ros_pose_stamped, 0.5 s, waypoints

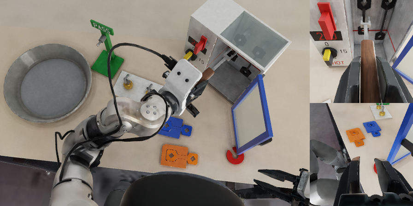R 162 -181 102, 25 87 -42, 96 -28 -1, 20. L 339 -20 154, 75 -54 -38, -58 -82 1, 18. Camera 72 32 681, 34 7 -94, 19 -98 0
right_pose: {position: {x: 0.1617, y: -0.1811, z: 0.1023}, orientation: {x: -0.674, y: -0.504, z: -0.429, w: 0.328}}
right_gripper: {position: 0.0196}
left_pose: {position: {x: 0.3387, y: -0.0196, z: 0.1541}, orientation: {x: 0.793, y: -0.250, z: 0.529, w: 0.171}}
left_gripper: {position: 0.0179}

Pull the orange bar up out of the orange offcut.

right_pose: {position: {x: 0.1620, y: -0.1816, z: 0.1022}, orientation: {x: -0.674, y: -0.505, z: -0.430, w: 0.327}}
right_gripper: {position: 0.0186}
left_pose: {position: {x: 0.3432, y: -0.0217, z: 0.1557}, orientation: {x: 0.792, y: -0.249, z: 0.531, w: 0.168}}
left_gripper: {position: 0.0000}
